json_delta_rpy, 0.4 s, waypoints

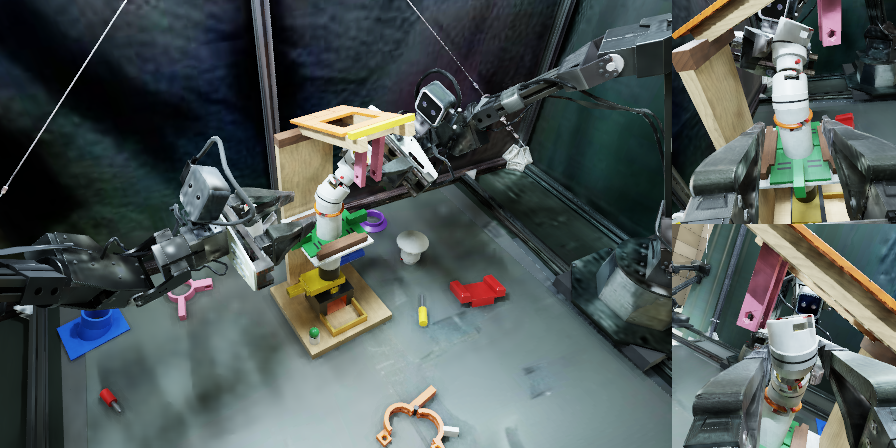R 224 -55 279, -45 83 33, 86 32 39, 36. L 214 36 237, 17 -99 1, -98 -17 -10, 46. Camera -225 189 633, 67 -32 -67, -42 -91 1

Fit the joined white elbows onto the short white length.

{"right": {"position": {"x": 0.8, "y": 0.4, "z": -3.7}, "rotation": {"roll": -0.5, "pitch": 0.7, "yaw": 0.1}, "grip": 0.00}, "left": {"position": {"x": 0.1, "y": -0.6, "z": 0.6}, "rotation": {"roll": 0.0, "pitch": -0.1, "yaw": 0.2}, "grip": 0.68}}
